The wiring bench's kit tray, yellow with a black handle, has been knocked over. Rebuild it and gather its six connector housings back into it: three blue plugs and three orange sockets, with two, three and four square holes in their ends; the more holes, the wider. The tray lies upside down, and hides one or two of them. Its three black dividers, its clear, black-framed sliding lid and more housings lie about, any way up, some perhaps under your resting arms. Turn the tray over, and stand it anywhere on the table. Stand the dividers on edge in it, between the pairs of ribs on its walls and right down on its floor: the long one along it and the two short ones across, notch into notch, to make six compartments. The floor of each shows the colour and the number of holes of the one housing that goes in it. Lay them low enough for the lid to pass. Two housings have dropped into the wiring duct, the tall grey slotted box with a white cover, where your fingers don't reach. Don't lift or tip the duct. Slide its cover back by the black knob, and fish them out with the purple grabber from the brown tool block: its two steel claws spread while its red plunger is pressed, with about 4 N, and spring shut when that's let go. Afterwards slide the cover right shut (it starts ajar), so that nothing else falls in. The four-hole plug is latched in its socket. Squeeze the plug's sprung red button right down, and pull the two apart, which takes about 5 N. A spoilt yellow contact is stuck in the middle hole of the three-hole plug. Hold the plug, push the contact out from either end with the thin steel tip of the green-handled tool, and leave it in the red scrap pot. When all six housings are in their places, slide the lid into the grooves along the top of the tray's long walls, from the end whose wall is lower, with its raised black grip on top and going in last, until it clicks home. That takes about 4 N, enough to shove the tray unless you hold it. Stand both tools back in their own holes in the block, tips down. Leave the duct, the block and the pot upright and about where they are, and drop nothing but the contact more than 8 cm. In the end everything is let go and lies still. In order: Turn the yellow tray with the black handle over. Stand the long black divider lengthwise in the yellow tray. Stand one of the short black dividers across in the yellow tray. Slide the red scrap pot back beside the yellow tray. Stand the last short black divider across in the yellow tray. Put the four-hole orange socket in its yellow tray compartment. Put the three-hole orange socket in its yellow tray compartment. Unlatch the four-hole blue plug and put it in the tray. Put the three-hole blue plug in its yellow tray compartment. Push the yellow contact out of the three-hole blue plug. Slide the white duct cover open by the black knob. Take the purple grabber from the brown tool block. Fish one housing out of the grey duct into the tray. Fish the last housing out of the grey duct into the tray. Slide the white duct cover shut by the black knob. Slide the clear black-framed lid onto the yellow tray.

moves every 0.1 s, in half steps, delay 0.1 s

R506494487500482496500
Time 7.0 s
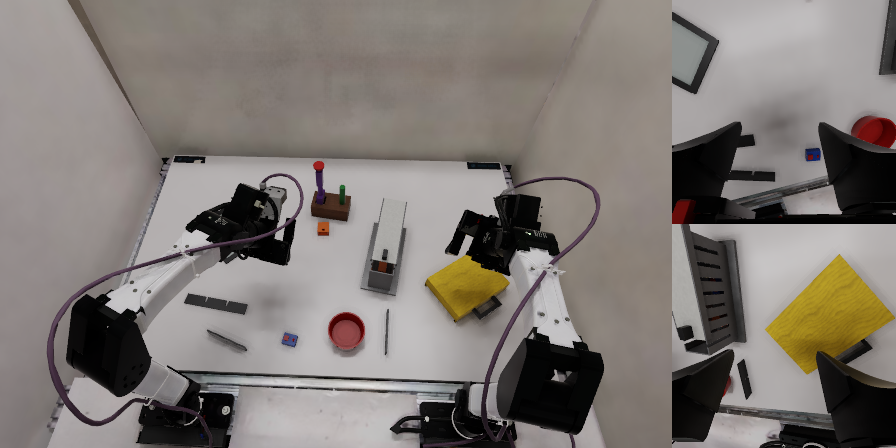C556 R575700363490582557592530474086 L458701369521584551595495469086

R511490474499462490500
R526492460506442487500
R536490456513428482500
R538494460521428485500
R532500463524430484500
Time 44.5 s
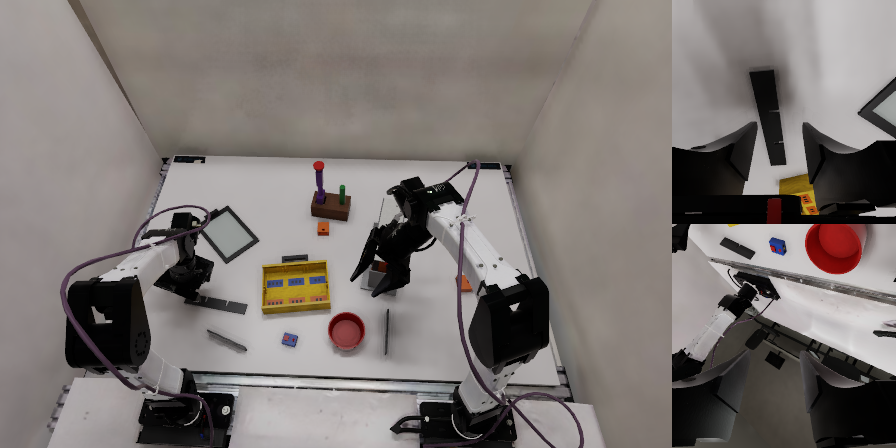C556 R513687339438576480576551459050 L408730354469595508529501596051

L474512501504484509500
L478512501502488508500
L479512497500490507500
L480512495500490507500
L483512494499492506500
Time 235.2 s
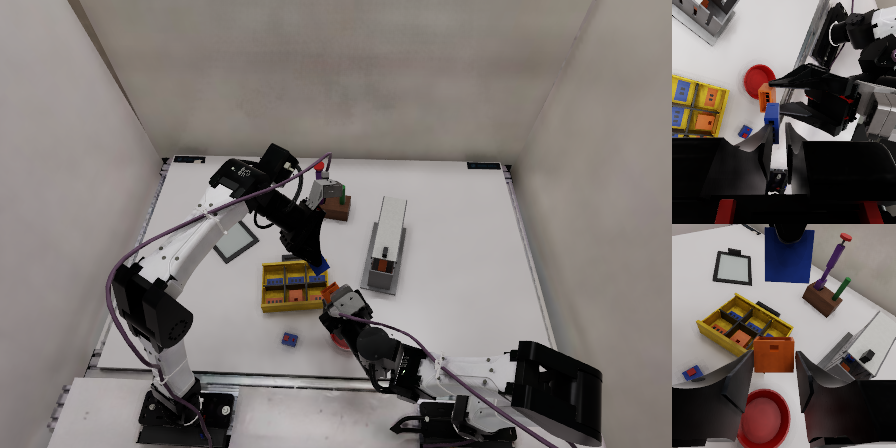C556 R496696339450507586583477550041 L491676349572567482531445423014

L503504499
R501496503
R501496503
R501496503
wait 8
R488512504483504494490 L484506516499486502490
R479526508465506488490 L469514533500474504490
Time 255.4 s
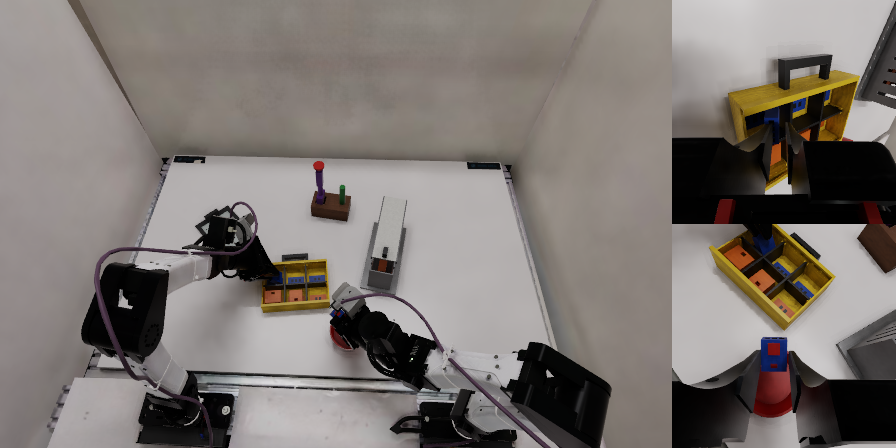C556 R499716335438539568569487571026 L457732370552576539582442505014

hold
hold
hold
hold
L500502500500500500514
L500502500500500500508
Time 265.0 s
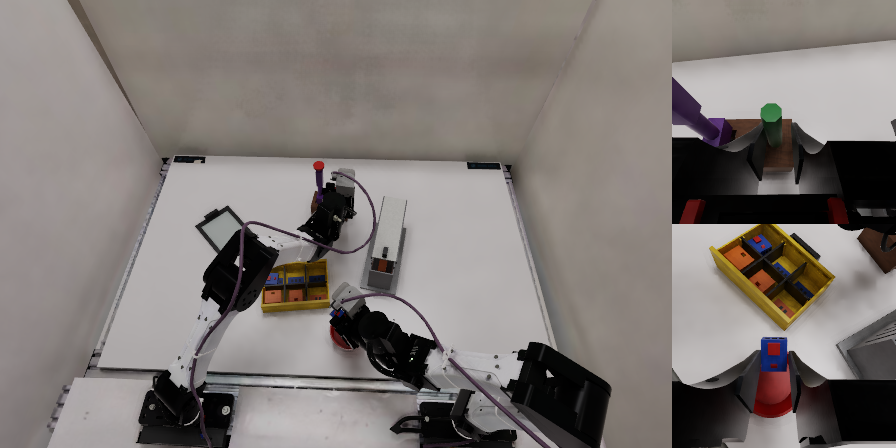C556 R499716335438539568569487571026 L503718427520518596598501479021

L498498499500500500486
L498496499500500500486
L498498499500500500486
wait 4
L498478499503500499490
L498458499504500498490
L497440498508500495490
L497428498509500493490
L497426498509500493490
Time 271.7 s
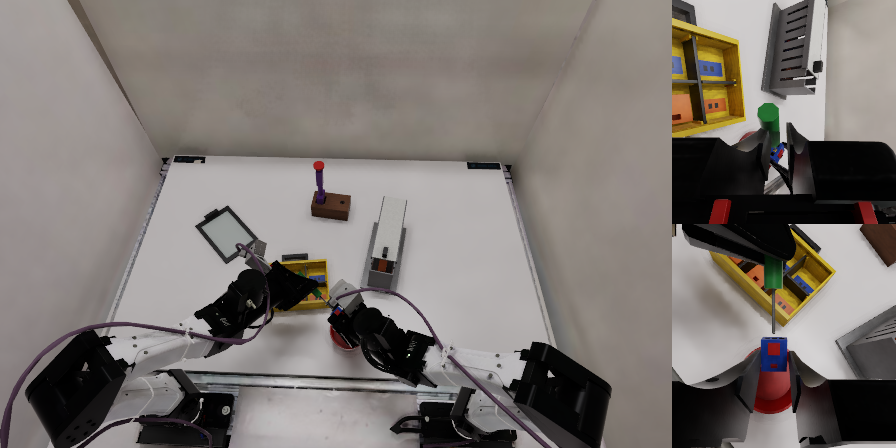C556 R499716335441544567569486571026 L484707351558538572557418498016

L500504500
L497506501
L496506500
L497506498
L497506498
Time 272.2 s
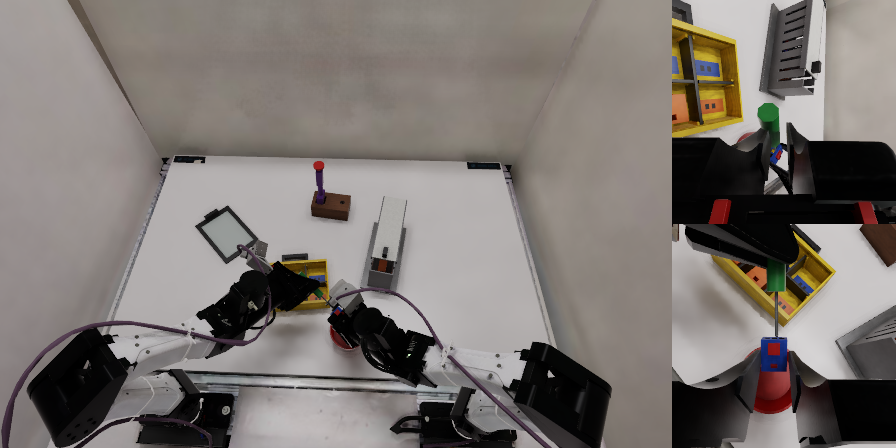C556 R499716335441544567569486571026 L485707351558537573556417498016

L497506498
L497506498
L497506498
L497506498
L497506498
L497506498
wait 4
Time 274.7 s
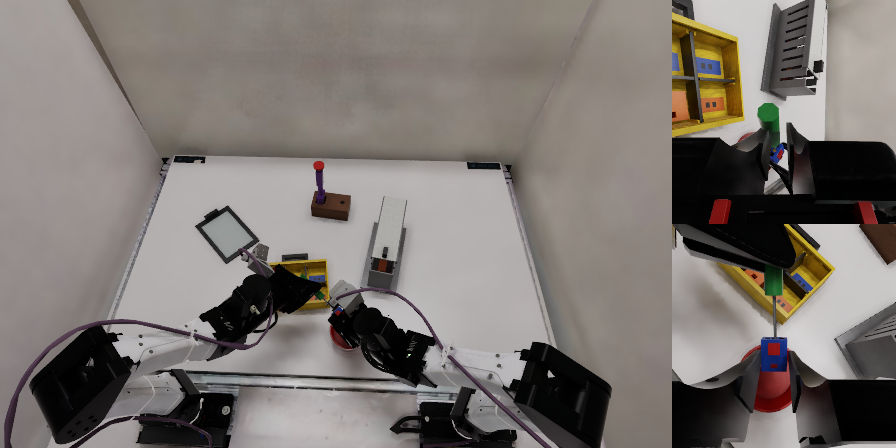C556 R500717335441545567570485570026 L485709350557537573557418498016

R496496500 L502502497
R497496501 L502502497
R497496501 L502502497
R497496501
R497496501
R497496501
R497496501
R497496501
R497496501
R497496501
R497496501
R497496501
R497496501
R497496501
hold
R505510499 L493500508
R507512497496500495490 L491500507
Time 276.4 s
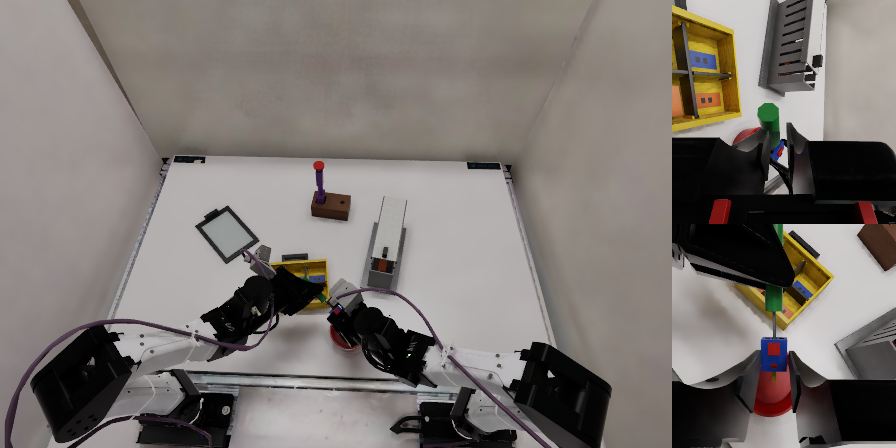C556 R498715336440542568570486570026 L487709349558538572556417498016

R507510497496500495490 L493500508
R507512497496500495490 L493500508
R507510497 L494502506
R507510497 L495500504
R507510497 L495500504
R505510499 L495500504
R505508499 L497498505
R503506499 L498496503
L498496503
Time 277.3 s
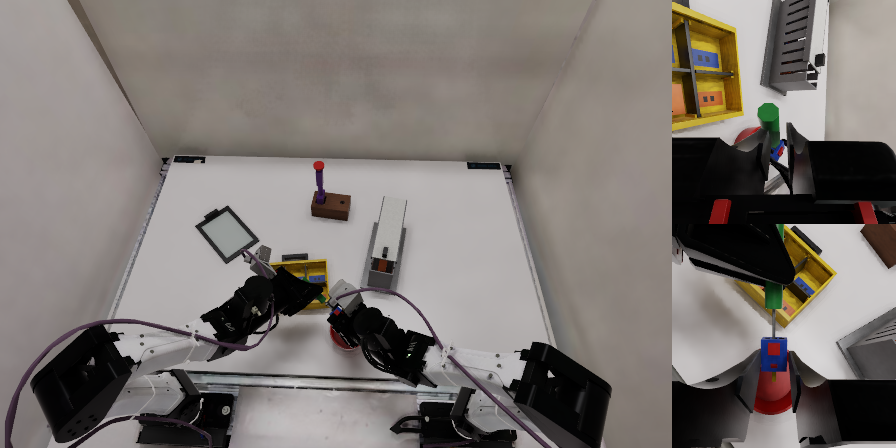C556 R499716335440544567569486571026 L486709348558539571557418498016

L501496503
L501494503
L501494503
L501496503
L501496503
L501496503
L501494503
L501496503
L502500501500504496490
L504504500498506492490
L505512499497508489490
L507520492495508490490
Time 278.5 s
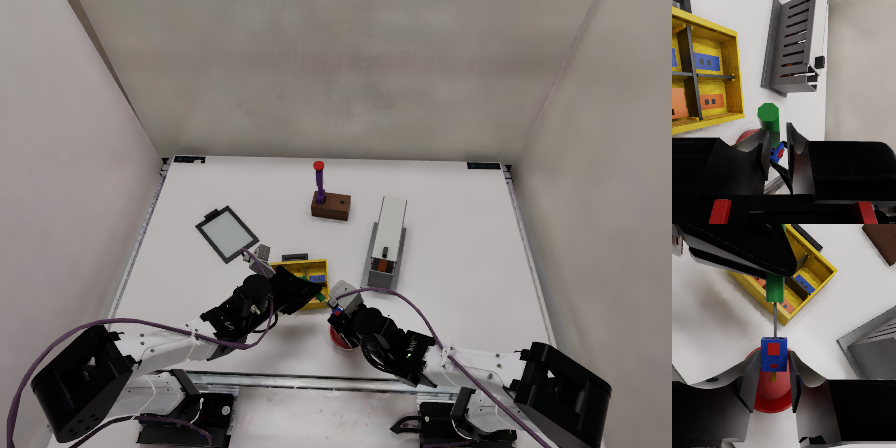C556 R499717335440545567569486571026 L486709349559538572556417498016

L509524489493506491490
R496494502 L508526486494504494490
R496492502 L510526483495502497490
R493490503 L514526480496500500490
R492488502504498505490 L514524480495498504490
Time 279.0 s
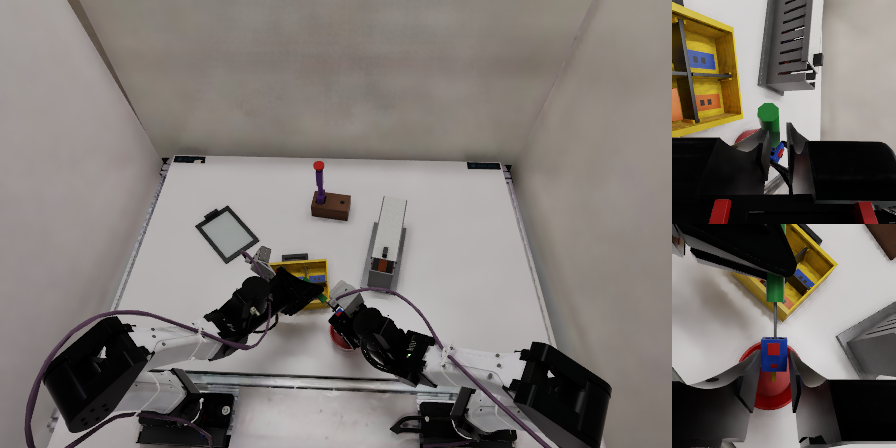C556 R500718335442547567569486571026 L487711349562535570552415496016

R492488502504498505490 L515524479496496507490
R493490503 L514516480499494509490
R493490503 L517508480501494510490
R493490503 L516508481499498509490
R492490502 L515508483498502508490
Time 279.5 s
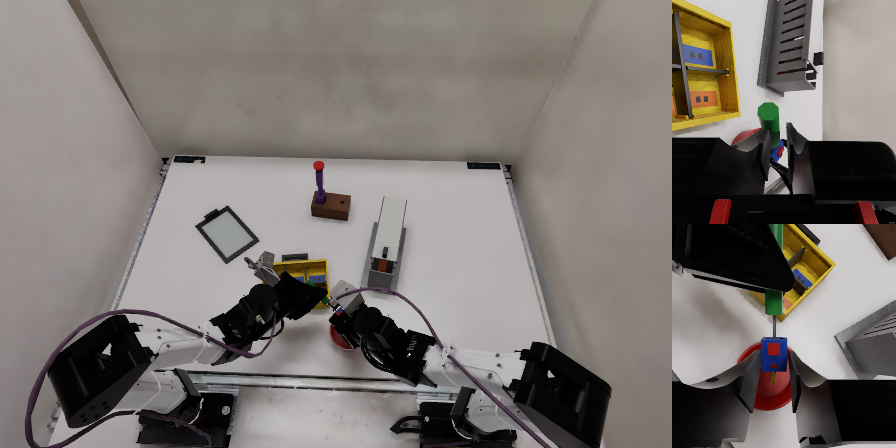C556 R500718335442546567570485570026 L489712348558534574554416497016

R492490502 L515510483496506507490
R493490500 L515510483494508506490
R493490500 L516510481494508506490
R493490500 L517510480494508506490
R493492500 L514510480494508506490
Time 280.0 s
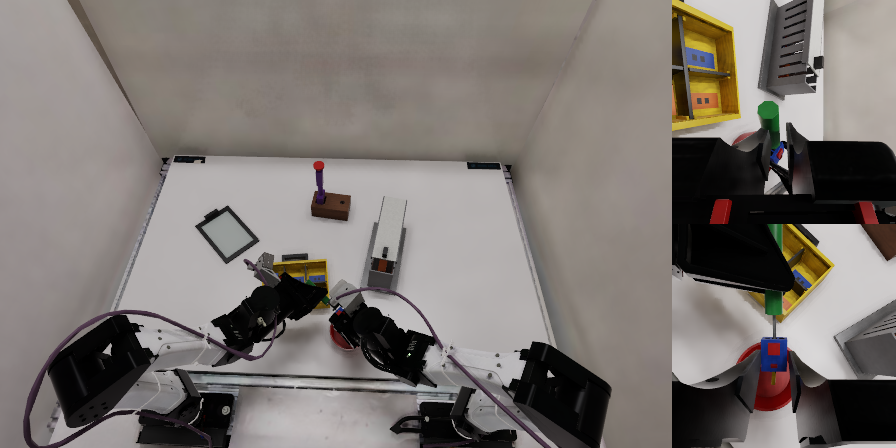C556 R500717336442546567570485570026 L489711348556534576554416497015

R493492500 L514512480494510506490
R494492499 L514512480494510506490
R494492499 L514512480494510506490
R494494499 L515514479492514502490
R494494499 L515516479489516498490
R494494499 L514522476488518497490
R494494499 L515526474484520495490
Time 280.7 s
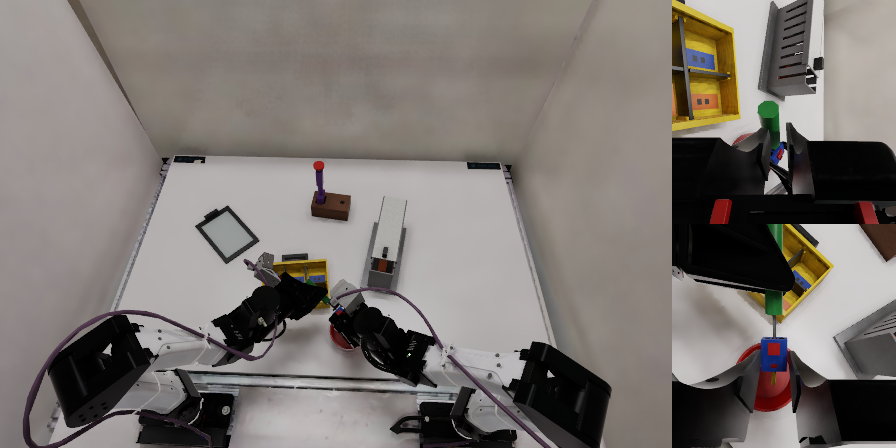C556 R500717336442545568570485570026 L489711348556534576554416497015

R497496498 L514532473484522495490
R505510496 L505534480484516495490
R511518493493502491490 L499536483486514496490
R510518495493502491490 L495540481484512495490
R510516495495502492490 L494544480483512497490
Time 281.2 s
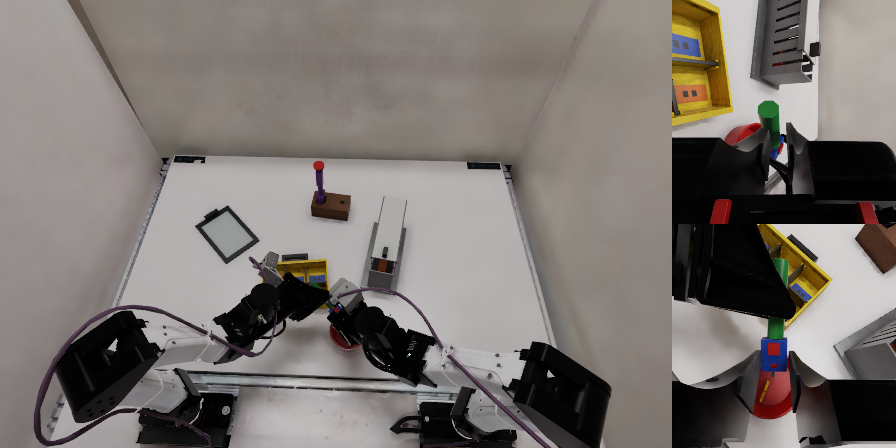C556 R498715336439541568570487570026 L492712346564534569550413496015

R509514493495500492490 L489546479482510499490
R508514495497500493490 L488546481483508501490
R508512495497500493490 L486544480484506504490
R507510497499500495490 L487542483485506505490
R505508499499500495490 L487542483487504506490
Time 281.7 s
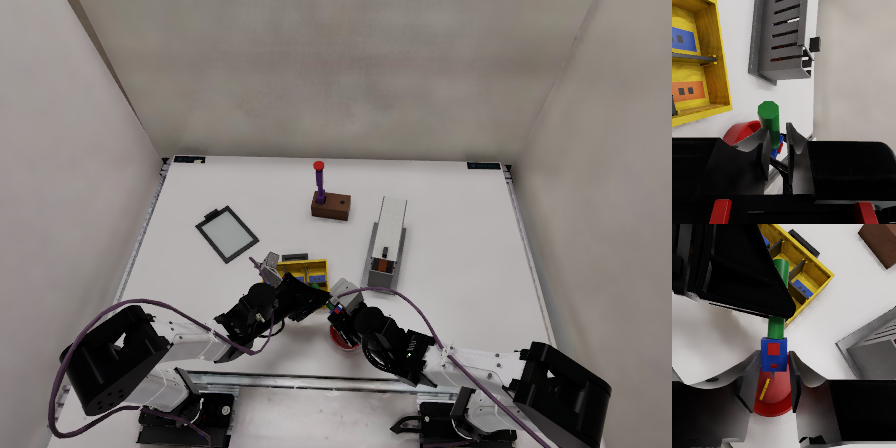C556 R499715336440543568570488570026 L492713346568533566546412496015

R507508500 L486540485487504506490
R507506500 L486538485487502506490
R504506500 L484538484489502507490
R506504501 L485536486489502507490
R505502503 L487532490490502508490
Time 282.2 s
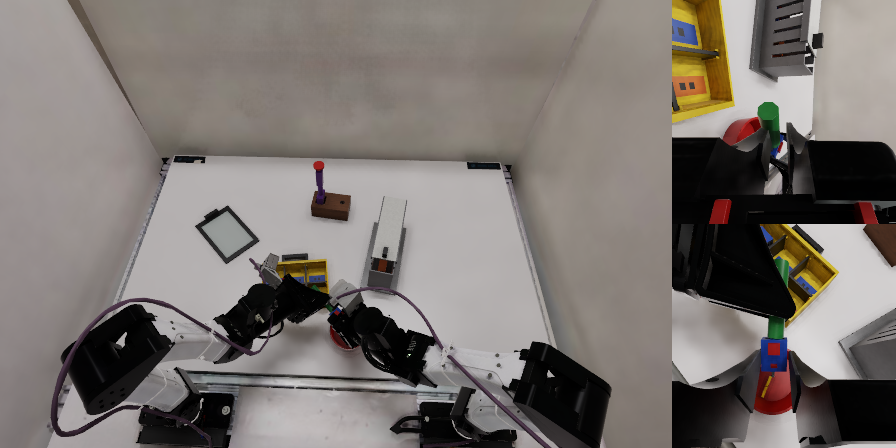C556 R498716335439544566569488572026 L492715345569533564545411498016

R508498507 L490528494492500509490
R507498509 L489526496495500509490
R507496509504504498490 L490524497497498510490
R507496509504504498490 L490524497497498510490
R507496509503504499490 L490520497497498510490
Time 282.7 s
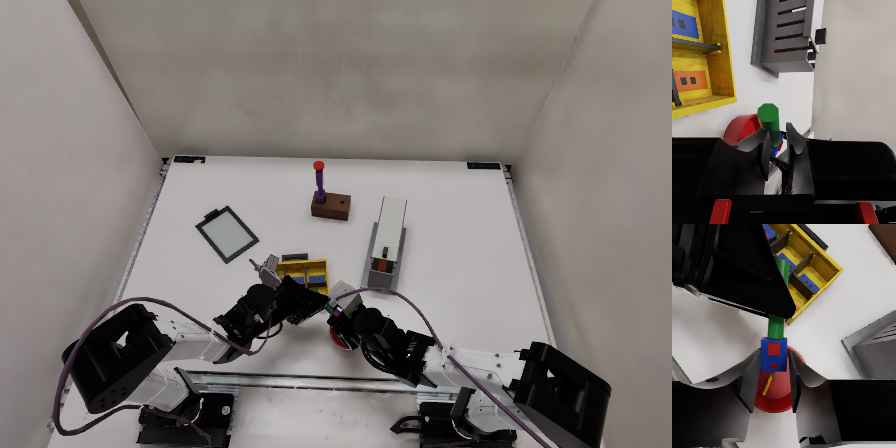C556 R498717334439545565568488572026 L492715344570534563545411499015

R505494508 L490520497498498508490
R503494507 L489514498501494514490
R503494507 L488512500503492518490
R503496507 L489504503506488520490
R505496508 L489498507510486522490
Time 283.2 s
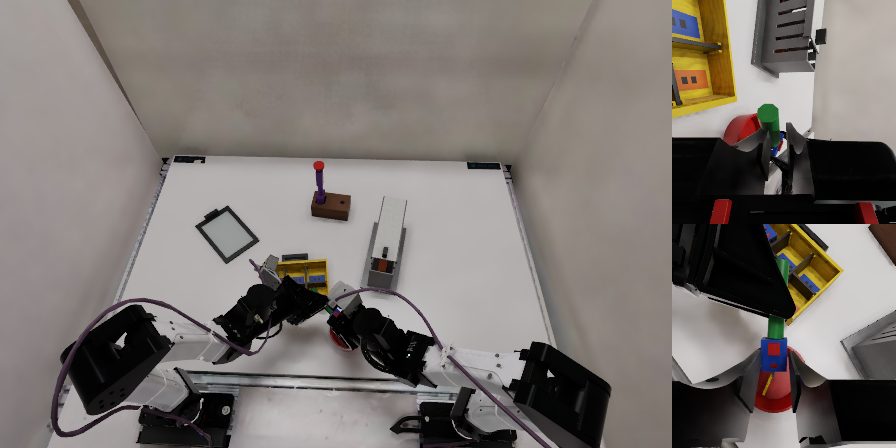C556 R498717334439545565567487573026 L492715344569535563545411499015

R505498508 L492492509512486523490
R505498508 L494486510514486523490
R505496508 L496480511515488521490
R505498508 L496474514518486520490
R505498508 L500468516519486519490
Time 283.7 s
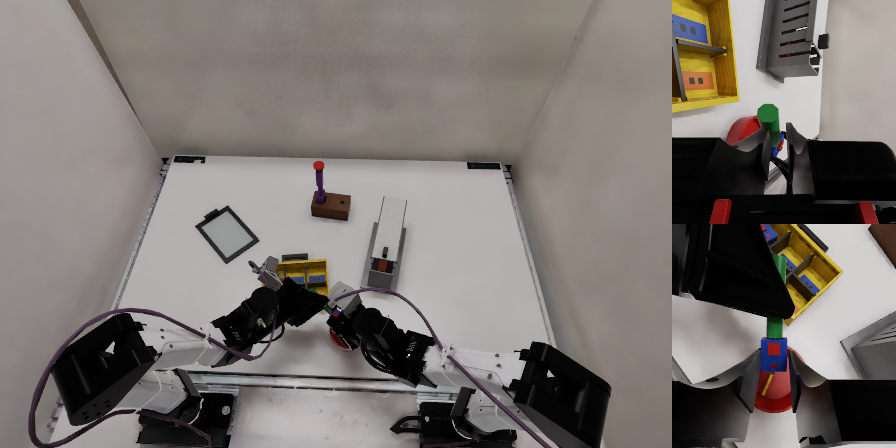C556 R498717334439545565567487573026 L491714343563537568552414499015

R504498505 L499464518519486519490
R502500504 L500460516520488517490
L502458515522490518490
L496456519521492515490
R502504501 L490452524519494511490
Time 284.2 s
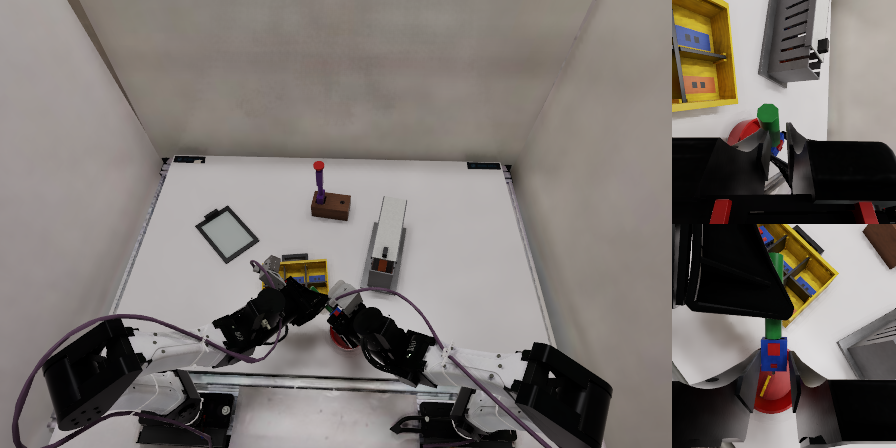C556 R499716335439544566568486572026 L491712344558539572558419498015

R501504498 L484448527516496508490
R504508498 L481446528515498507490
R507514497 L478446533512500503490
R509518493497502493490 L475446534510500499490
R510520495497500493490 L465454542508498498490
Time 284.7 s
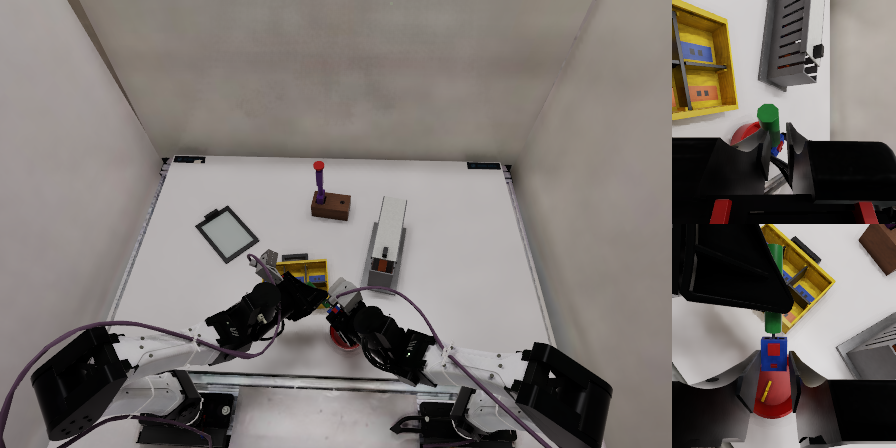C556 R497713336438541567569488571026 L489708345558539572560420495015

R514528492495500490490 L456460550507494497490
R518534490494500487490 L462466545507494500490
R513530489495498490490 L477474530508494502490
R509524489495498492490 L490478517509496505490
R506520490497496493490 L493478515510496503490
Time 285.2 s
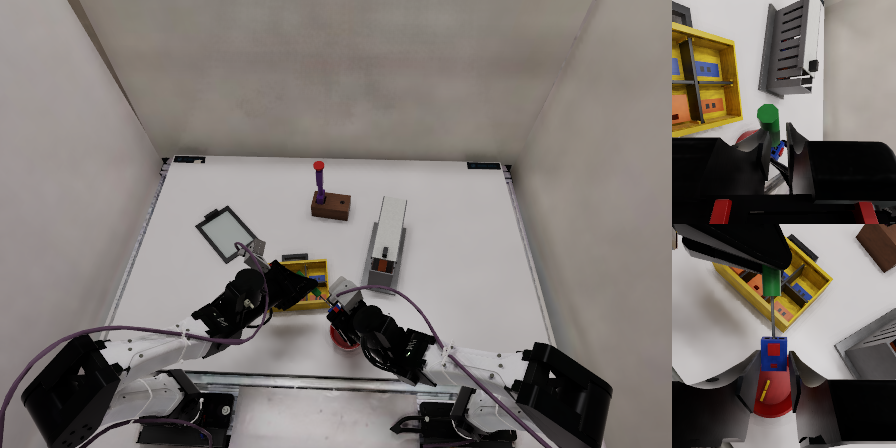C556 R498714336440542568570487570026 L484706351559537572556418496015

R506520490497496493490 L496478514510496503490
R505518491497498493490 L496478514510496503490
R505518491499498495490 L493478515509496505490
R505518491499498495490 L494478513509496505490
R505518491499498495490 L500478512511494504490
R505518491499498495490 L507476509513492506490
R505518491499498495490 L511476504515490507490
R502516492 L514476504515490507490
R489508487497492501490 L529456501519492495490
R485502486495490504490 L535440507522492490490
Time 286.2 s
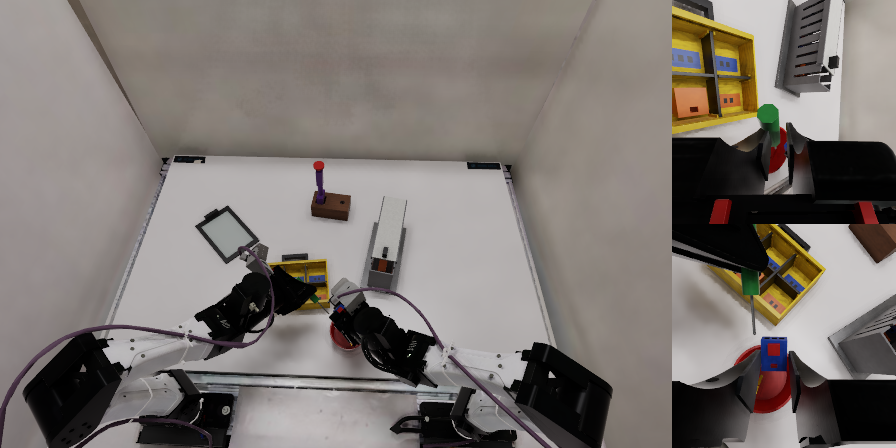C556 R501716337444544570572484567026 L482711349553544572565424499015

R484500488495490504490 L540434508523492486490
R486498489497490505490 L541430509524492484490
R486498492498492503490 L543426510523492481490
R491498495498494503490 L545422511524490479490
R494496499 L547416512523490477490
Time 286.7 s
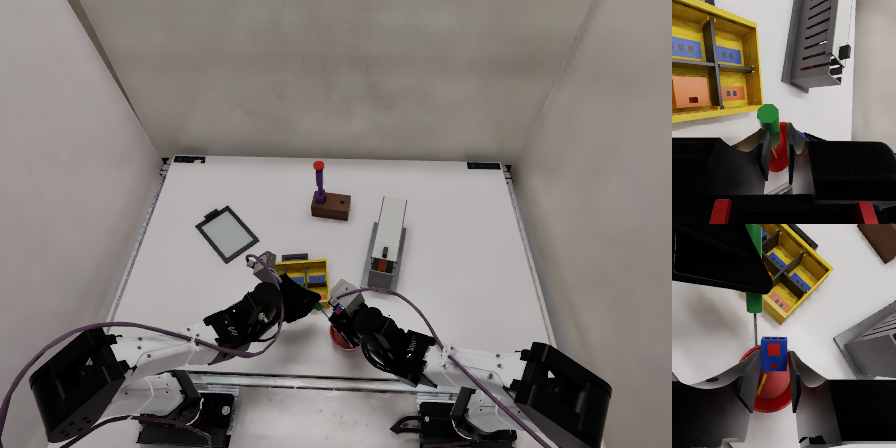C556 R500717336442545568570485570026 L485714345550546573570429497015

R496496500 L549412511524490475490
R497496501 L552408510523492474490
R499494502 L557406511522494471490
R498494503 L545396522520494470490
R498494503 L534388532519496469490
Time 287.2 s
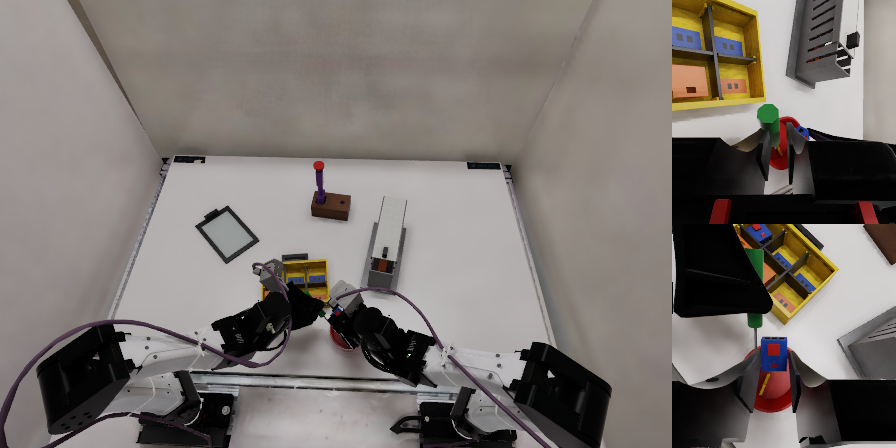C556 R499717335440545566569486571026 L486716342547547575574433495015

R499496502 L527376540520496467490
R498496503 L522370541521498466490
R499496502 L520374540517504464490
R501496503 L518382539514508462490
L509396543511506462490
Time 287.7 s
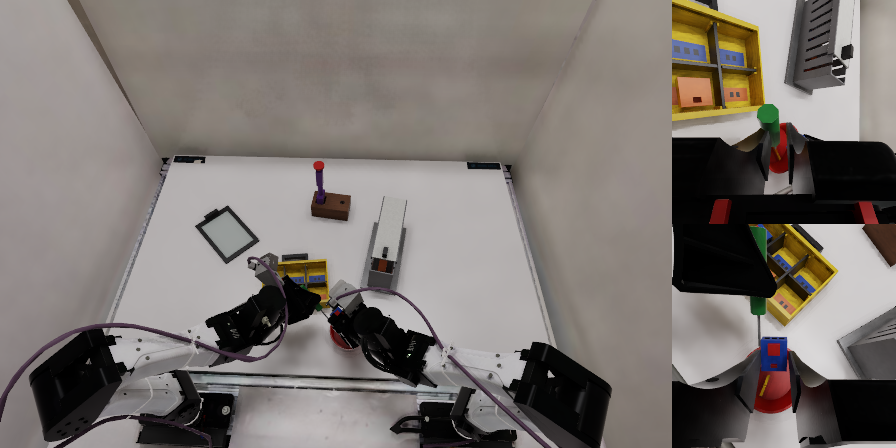C556 R499717335440545566569487571026 L484713346547546575573432497015

L501408545509504461490
L512410535513504466490
L522414522516506470490
L533416511518508474490
L533416511518506474490
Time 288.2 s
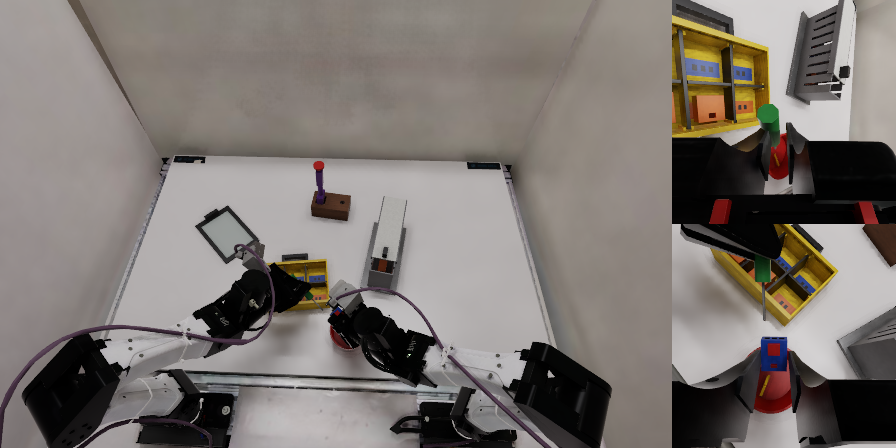C556 R499717335440545566569487571026 L479712351548547574569428501015

L532416512520504475490
L531416514520502475490
L528418515519502476490
L526428515518500478490
L524440514514500480490
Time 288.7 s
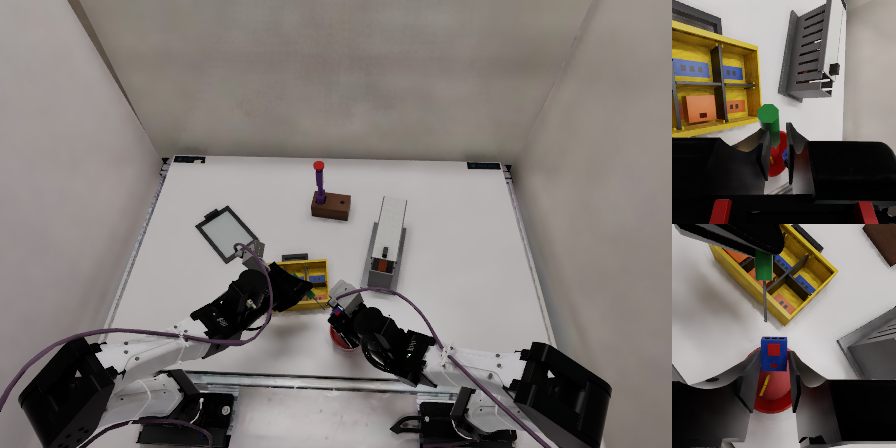C556 R499717335440545566569487571026 L480708351551543574566425498015

L519454511511500486490
L511470509506500490490
L504486505
hold
L498504499
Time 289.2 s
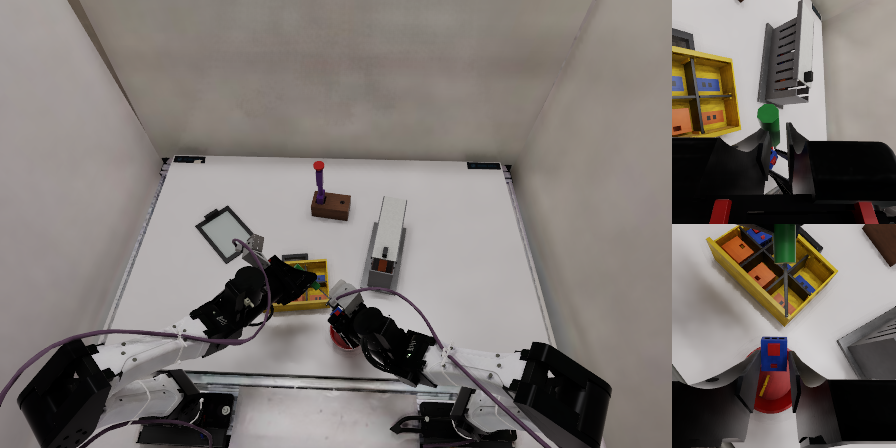C556 R499717335440545566569487571026 L483701353554534577560420493015

L498506499
L498506499
L498506499
L498506499
L497506501
L497506501
L498506499
L498506499
L498506499
L497506501
L498504499
L498504499
L498504499
L498504499
L499504497
L499504497
L498504499
L497504501
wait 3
R493510512486512496490 L470504510499488502490
R488520523474522493490 L439508524498478503490
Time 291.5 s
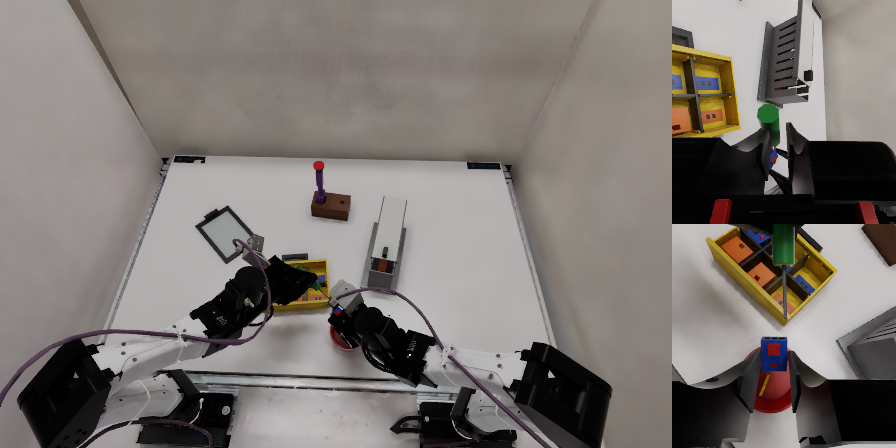C556 R499716335440545567569486571026 L483701353555534576560420493015

R471524548457540490490 L399508540499466502490
R465538565445552486490 L369512552499456502490
R463542578440564483490 L356522553496452502490
R464544579440570483490 L357528552495452504490
R469544575442574479490 L360526551495452504490
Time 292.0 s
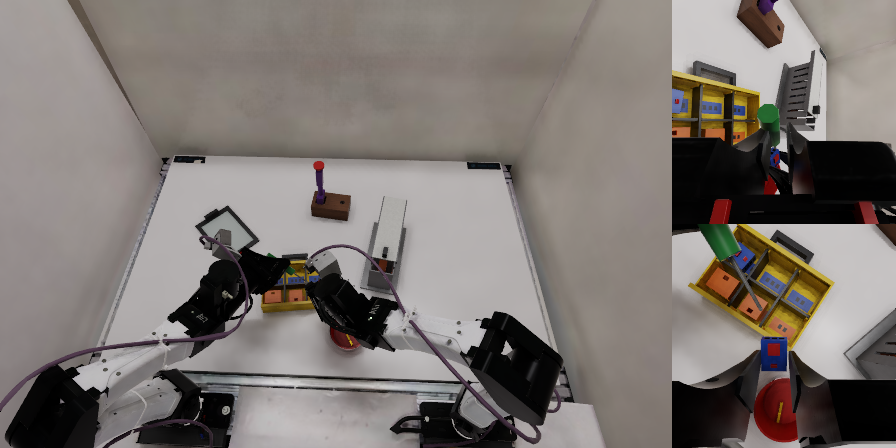C556 R487715348457560567584499555026 L464699362537532587559419505015

R471544571446576477490 L359526548496452502490
R472542570453572477490 L359524548496452502490
R474540566460568478490 L359522548497454501490
R487548548469552481490 L362520547497454501490
R494554536479540485490 L364518551497454501490
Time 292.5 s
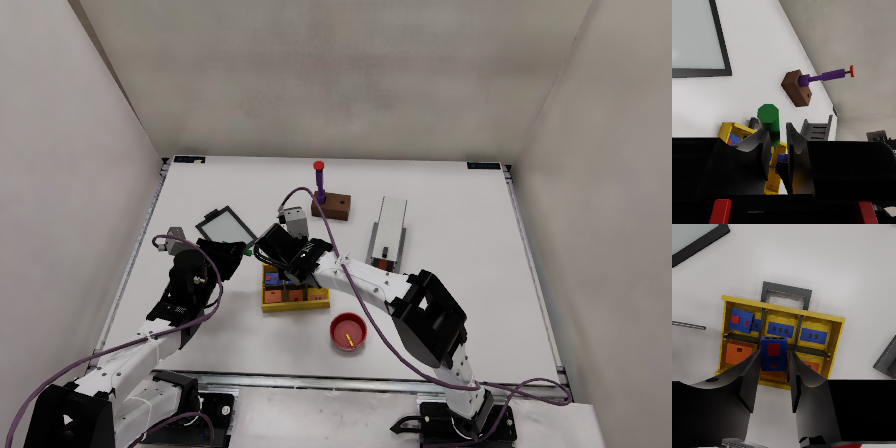C556 R470714368483576562598506519026 L436700373506534594554420525015

R518570509484524484490 L386510546500462500490
R524576498488514486490 L403498544504468500490
R527564493491508488490 L441480537509480501490
R524550496495506490490 L469468528512490500490
R523544497495506490490 L489466522513496501490
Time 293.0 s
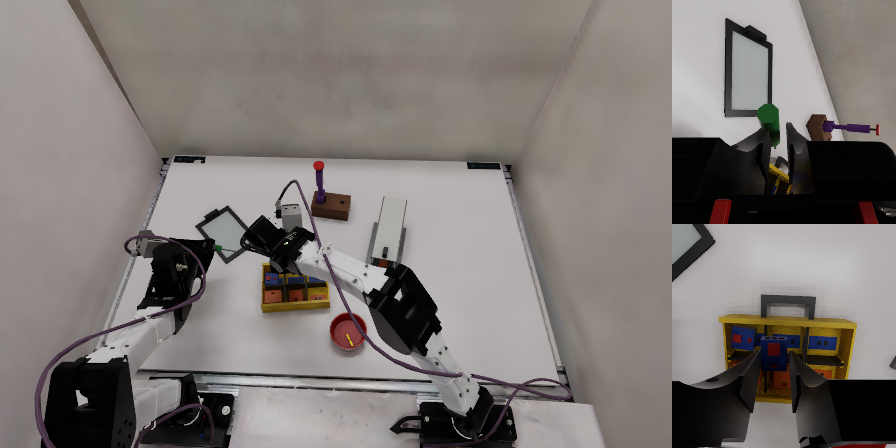C556 R468719371492580559600504508026 L417707378485540590547422542015

R519540500496506491490 L492470516512496500490
R519540500496506491490 L493474515511496502490
R519540500496506491490 L493476515509496501490
R517538499496504491490 L493478512509496501490
R514530499497504493490 L494484510506496501490
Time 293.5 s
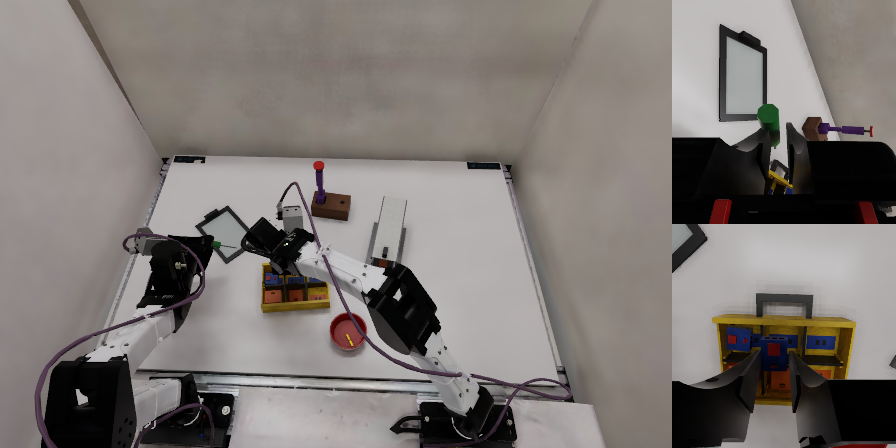C556 R470721370494581558600502507026 L417704380485537592547421540015

R509516501 L492494505
L495500501
R499492502
R497492501
R497492501
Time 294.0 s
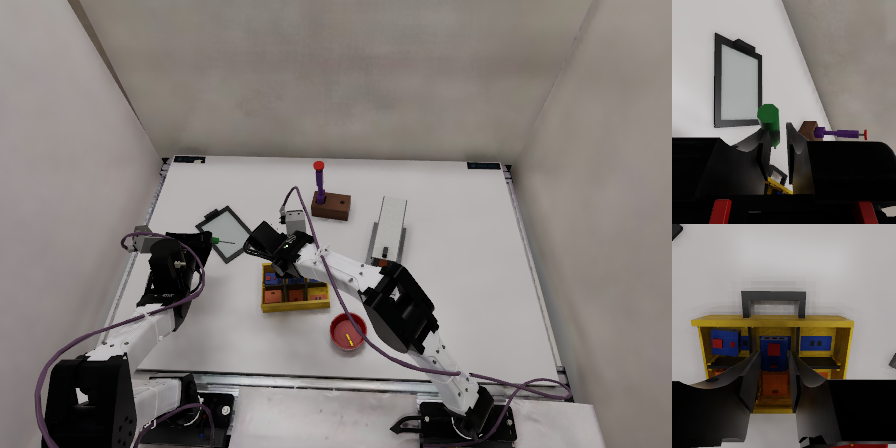C556 R471725370498582557600499505026 L416703381483535592547420538016

R497492501
R497494501
R497494501
R498494499
R498494499
R498494499
R498494499
R498494499
R498494499
R498494499
R498494499
R498494499
R496504500
R493512503503498502490
R495522501
R496532500
R496532502
R492526505
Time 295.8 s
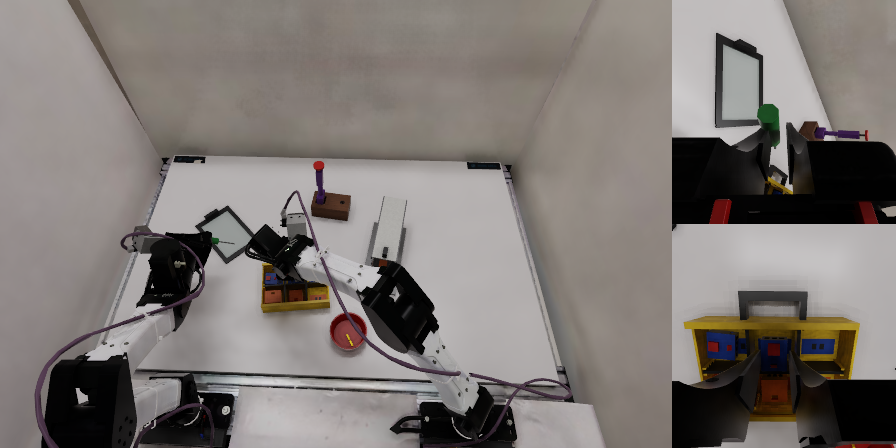C556 R472729370497582558600500505026 L416703381483535592547421539016

R494524506
R496526502
R499530502
R500532500498500496490
R500534500
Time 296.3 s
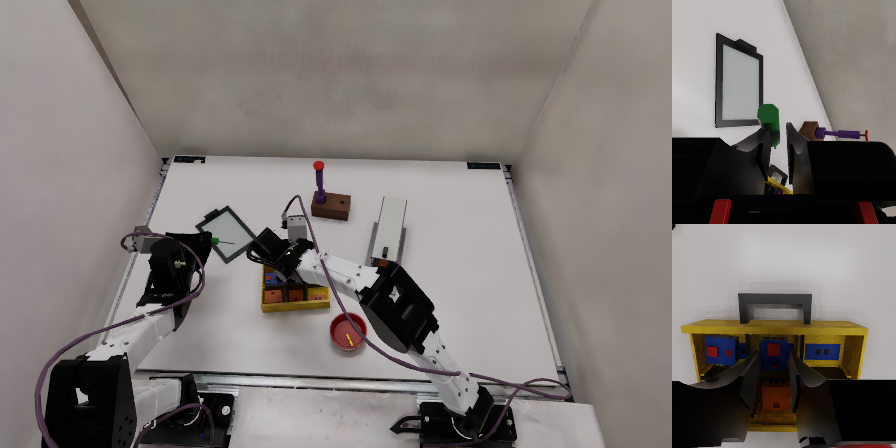C556 R471731371496581559600502505026 L416703381483535592547421539016

R501532498
R501532498
R501532498
R504532498496498495490
R504534498497498493490
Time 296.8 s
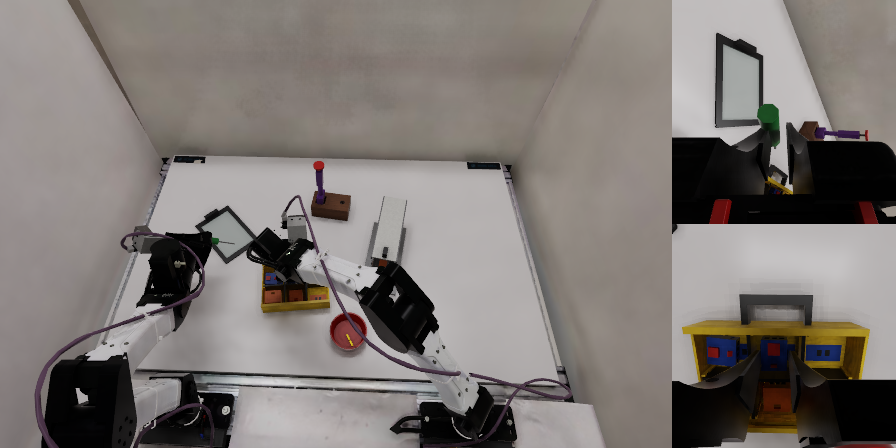C556 R471731371495581559600502505026 L416703381483535592547421539016

R504532498496498495490
R504526498
R502514497
hold
R500496500
